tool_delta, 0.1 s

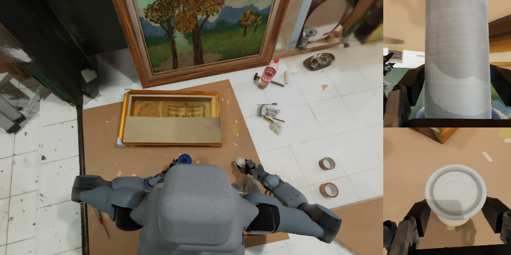R 342 1384 287, -42 72 55, 79 0 61, 62. L -40 1327 276, 67 48 57, -66 3 75, 75. Camera 1446, 0 93 37, 100 0 0

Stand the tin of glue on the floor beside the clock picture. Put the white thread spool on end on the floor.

R500500500500500500459 L505498505501499504459
